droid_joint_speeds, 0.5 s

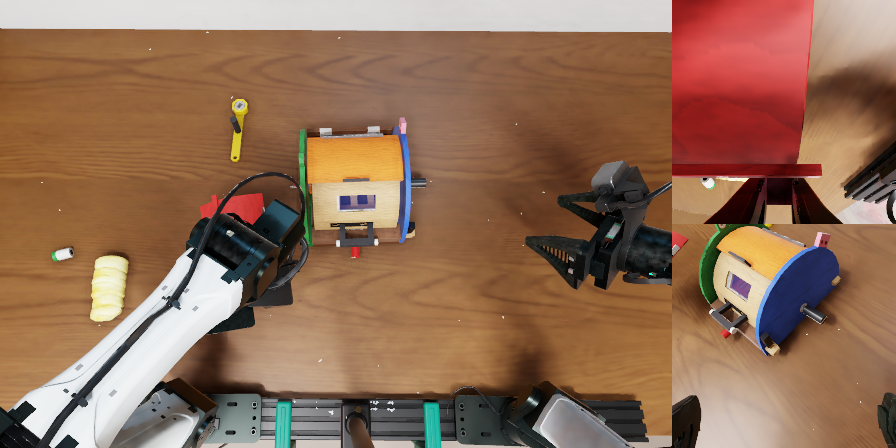R joints -32 75 62 -74 -58 -72, 254 -245 231, 49 69 -53, 71 -67 -21, 83. L joints -33 78 53 -78 -20 44, 169 216 117, 1 41 -91, -98 -19 -10, 12. Camera 63 34 786, 32 0 -95, 1 -100 0

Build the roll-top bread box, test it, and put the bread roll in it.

[0.00, 0.00, 0.00, 0.00, 0.00, 0.00, 0.09, 0.01, 0.20, 0.47, -0.09, 0.37, -0.51, 1.00]
